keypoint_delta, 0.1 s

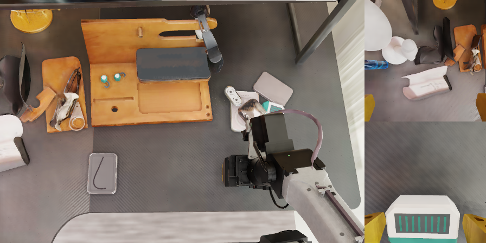R 244 849 191, 0 98 19, 100 0 2, 71. L -335 556 260, -2 88 47, 100 -1 6, 94. Camera 870, 11 94 34, 99 -11 0

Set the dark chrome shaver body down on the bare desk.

R499472508503500500494500502 L500500500
